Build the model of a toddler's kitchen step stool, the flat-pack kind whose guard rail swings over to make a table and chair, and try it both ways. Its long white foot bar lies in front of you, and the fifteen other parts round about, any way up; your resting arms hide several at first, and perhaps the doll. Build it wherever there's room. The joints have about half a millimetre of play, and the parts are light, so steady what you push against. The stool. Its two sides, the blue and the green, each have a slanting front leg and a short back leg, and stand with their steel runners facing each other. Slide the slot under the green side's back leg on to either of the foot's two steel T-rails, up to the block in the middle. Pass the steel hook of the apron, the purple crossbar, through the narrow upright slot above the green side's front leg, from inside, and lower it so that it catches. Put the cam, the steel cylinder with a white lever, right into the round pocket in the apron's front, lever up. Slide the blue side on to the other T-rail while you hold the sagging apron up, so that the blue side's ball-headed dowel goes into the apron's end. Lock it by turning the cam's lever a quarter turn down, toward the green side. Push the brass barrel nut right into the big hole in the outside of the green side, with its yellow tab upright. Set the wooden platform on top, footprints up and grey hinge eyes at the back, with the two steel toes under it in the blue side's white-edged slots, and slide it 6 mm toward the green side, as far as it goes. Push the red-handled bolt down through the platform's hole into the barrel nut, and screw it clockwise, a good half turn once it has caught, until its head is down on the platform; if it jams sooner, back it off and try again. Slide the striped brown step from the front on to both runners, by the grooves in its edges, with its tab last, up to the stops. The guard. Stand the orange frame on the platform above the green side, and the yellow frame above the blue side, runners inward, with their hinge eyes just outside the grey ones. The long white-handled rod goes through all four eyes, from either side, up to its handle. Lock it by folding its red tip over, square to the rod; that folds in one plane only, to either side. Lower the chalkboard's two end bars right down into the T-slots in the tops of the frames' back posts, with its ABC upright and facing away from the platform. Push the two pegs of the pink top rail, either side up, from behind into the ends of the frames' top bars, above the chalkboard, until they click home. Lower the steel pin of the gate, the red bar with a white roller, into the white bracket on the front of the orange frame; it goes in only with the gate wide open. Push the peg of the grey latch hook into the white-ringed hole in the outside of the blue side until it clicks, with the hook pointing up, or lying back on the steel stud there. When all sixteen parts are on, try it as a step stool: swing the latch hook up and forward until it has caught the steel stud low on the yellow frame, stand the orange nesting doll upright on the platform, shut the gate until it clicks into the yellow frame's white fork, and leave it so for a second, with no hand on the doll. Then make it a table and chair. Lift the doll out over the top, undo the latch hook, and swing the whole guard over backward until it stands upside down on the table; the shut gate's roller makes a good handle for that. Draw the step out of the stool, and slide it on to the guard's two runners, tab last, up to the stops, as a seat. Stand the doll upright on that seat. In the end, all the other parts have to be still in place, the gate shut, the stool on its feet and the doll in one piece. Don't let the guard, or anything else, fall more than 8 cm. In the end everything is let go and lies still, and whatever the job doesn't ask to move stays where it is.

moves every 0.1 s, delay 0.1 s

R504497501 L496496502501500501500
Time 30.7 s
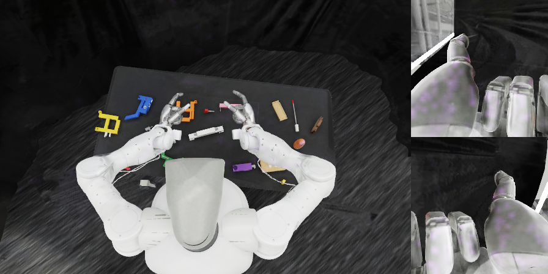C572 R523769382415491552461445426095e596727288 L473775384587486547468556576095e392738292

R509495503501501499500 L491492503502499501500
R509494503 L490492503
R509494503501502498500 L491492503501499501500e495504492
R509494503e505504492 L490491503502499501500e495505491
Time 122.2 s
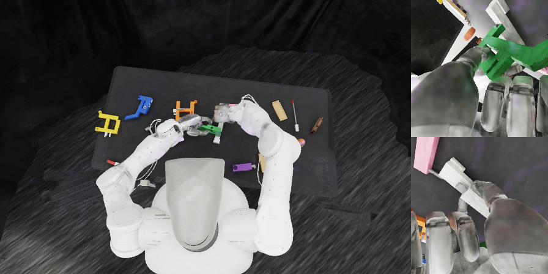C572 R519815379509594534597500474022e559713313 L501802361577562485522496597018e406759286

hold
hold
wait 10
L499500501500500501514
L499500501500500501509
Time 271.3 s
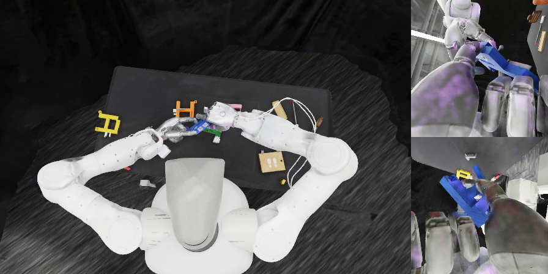C572 R495750351449582525567556452030e587678294 L485753343599505487508559580051e377711283

R497501499500500500490
R497501499500500500494
R498501499500500500495
R498500499
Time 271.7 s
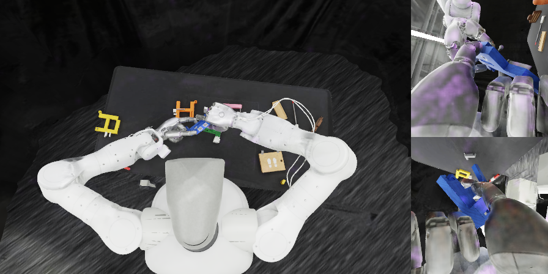C572 R494750350449583525568556452017e586679294 L485753343599505487508559580051e377711283

R499500499500500500485
R500500500500500499486e503504499
R500500500500500499493
R500500500500500500493
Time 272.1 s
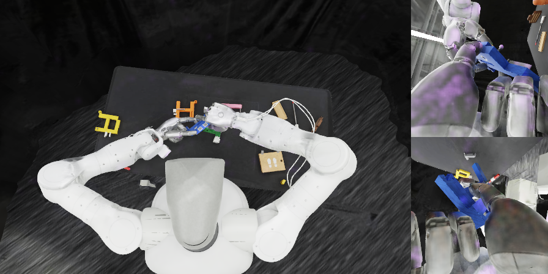C572 R493750350450583525568556452010e587679294 L485753343599505487508559580051e377711283

R500500500500500500493
hold
hold
hold
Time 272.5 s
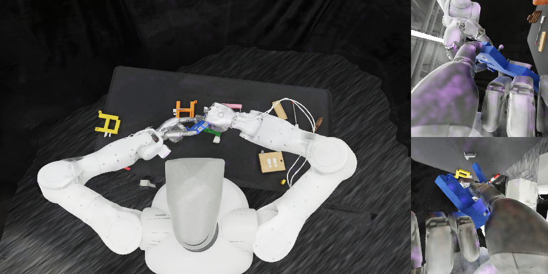C572 R493750350450583525568556452010e587679294 L485753343599505487508559580051e377711283

hold
L500500500500500499514
L500500500500500499510
L500500500500500500510
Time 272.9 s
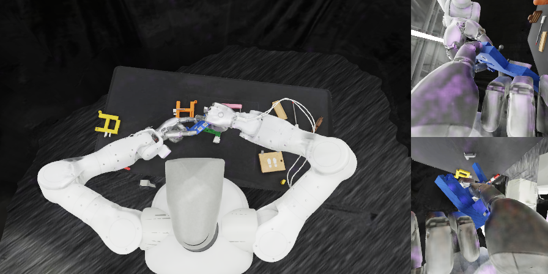C572 R493750350450583525568556452010e587679294 L485753343599505487508559580052e377711283

hold
hold
hold
L500501498500500500519
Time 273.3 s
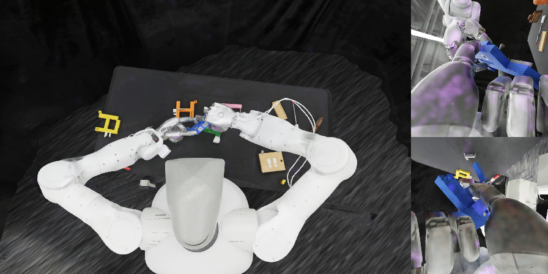C572 R494750350450583525568556452010e587679294 L485753344599505487508559580055e377711283

L500502497500500500519
L500503497500500500510
L500502498
hold
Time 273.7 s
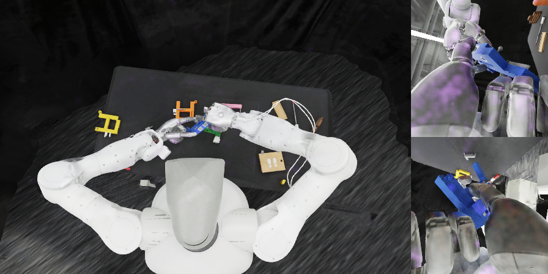C572 R494750350450583525568556452010e587679294 L485753342599505487508559580072e377711282

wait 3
L497499500
L495497500
L492495501
L489493501
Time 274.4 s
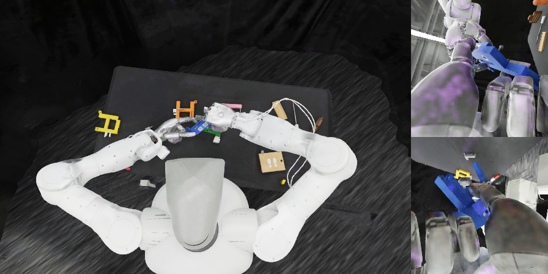C572 R494750350450583525568556452010e587679294 L484753342599505487508559580072e376711281

L491494501
L491494501
L489493501
L491494501
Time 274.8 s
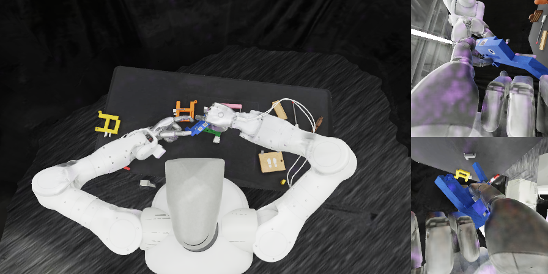C572 R494750350450583525568556452010e587679294 L480750343599505487508559580072e374710278

L494496501
L495496501
L497498501
hold
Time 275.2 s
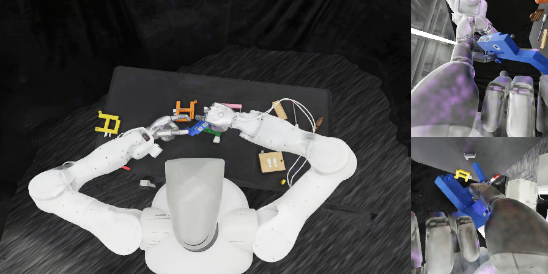C572 R494750350450583525568556452010e587679294 L477748343599505487508559580072e373710275

hold
hold
L499505503498500501500
L499510506496500501500
L499509505496500501500
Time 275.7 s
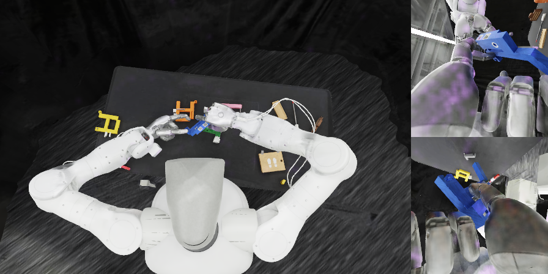C572 R494750350450583525568556452010e587679294 L477750345599505487507560579072e373710276

L499509505496499501500
L499511506495499501500
L499512507494499502500
L499512507495499502500
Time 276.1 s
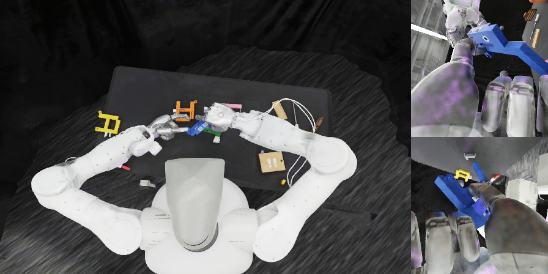C572 R494750350450583525568556452010e587679294 L476754347599506488505566575072e374710278

L498512507495500501500
L498512507494500501500
L499508505496499501500
L500509504496499501495
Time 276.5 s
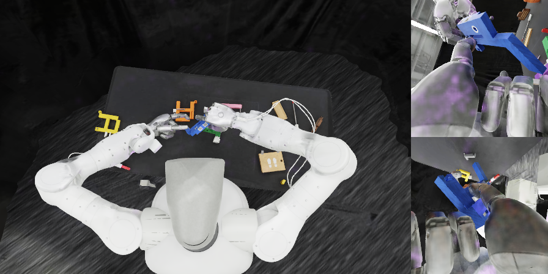C572 R494750350450583525568556452010e587679294 L476758350599508488503571571072e376710281

L499512506495499501495
L499513506495500502500
L499512506495500502500
L499512507494499501500
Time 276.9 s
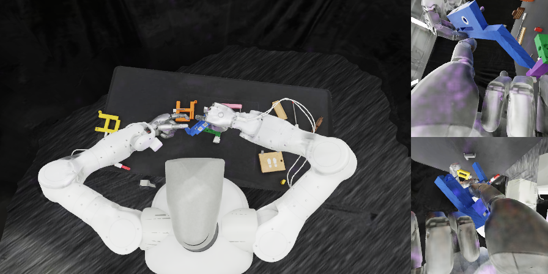C572 R494750350450583525568556452010e587679294 L475763353599509488501575566070e378710284

L499513507494499501500
L499511505495499501500
L499510505495499501495
L499512506494500501495
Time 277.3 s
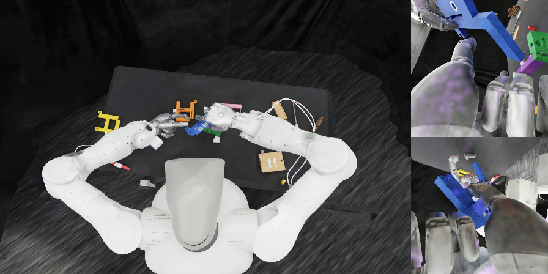C572 R494750350450583525568556452010e587679294 L475768356599510489498580560069e380711287

L500513506494500501500
L500513506494499501500
L500512507494499501500
L500512507494499501500
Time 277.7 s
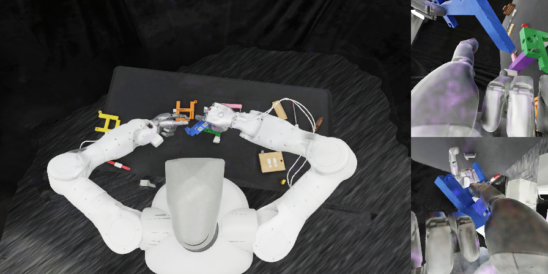C572 R494750350450583525568556452010e587679294 L474774358599511489496585552065e382712290

L500509504496500501500
R501498501 L500509504496500501500
R501496502499501501493 L500511506494499501500
R501494502 L501512506494499501500
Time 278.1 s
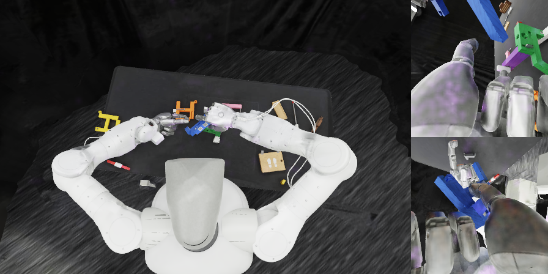C572 R494750350449583525567556452010e587679294 L474778361599512489494588546065e385713293

R501494502499501500493 L502512506494499501500
R501494502499501500493 L501512506494499501500
R501495502499501501493 L501512506494499501500
R501497501 L501507504496500500500
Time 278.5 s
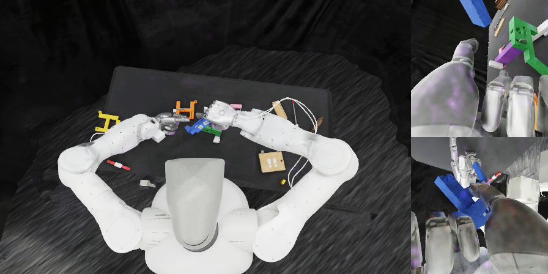C572 R494747351449583524566556450010e588679293 L474783364599513490491592538065e388715296

R501495503499502501493 L502507504496500500492
R502491505497504502493 L503510506494499500492
R503489506497504502493 L504512506493499500500
R503489505497503502493 L504512506493499500500
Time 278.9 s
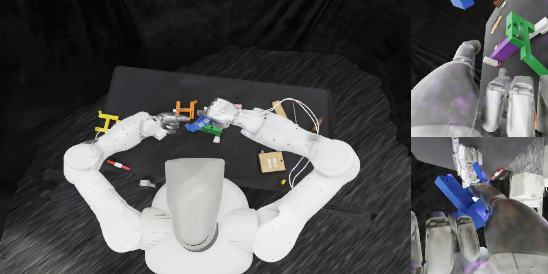C572 R495745353448582524563556445010e589679292 L475787366599513490491595531056e391716299

R503489506497504502493 L503512506494499500500
R503491505497503501493 L503510505495500500500
R503493506497503502493 L505509506494500500500
R504494507497504503493 L507509507493499499500
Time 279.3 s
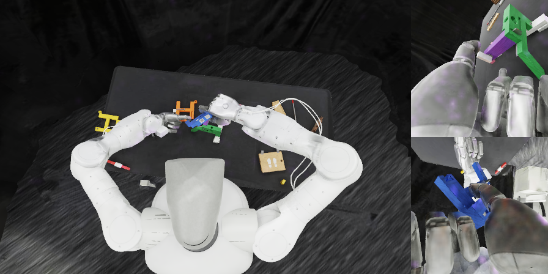C572 R496740355447581523558555440009e590678291 L476792369599513490490597522056e395719302

R504495507496505502493 L508510506493499499500
R504495507496505502493 L508510506493499499500
R504495507496505503493 L508509506493500499500
R503496506497504502493 L506507504495500499500e515500509
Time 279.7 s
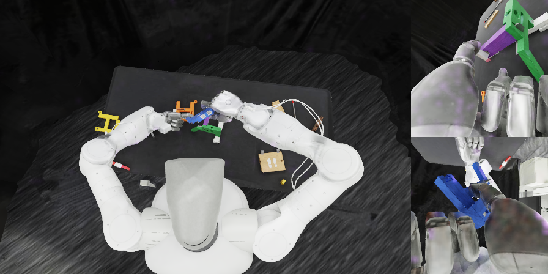C572 R498738357445581522552553433009e591679290 L479796371599511490490599512056e401722305

R503498506497504502493 L509505504496500499500e516499510
R504499507496504502493 L511504507495499498500
R504500508496505502493 L513506506494499498500
R504500507496505503493 L513506505494500498500
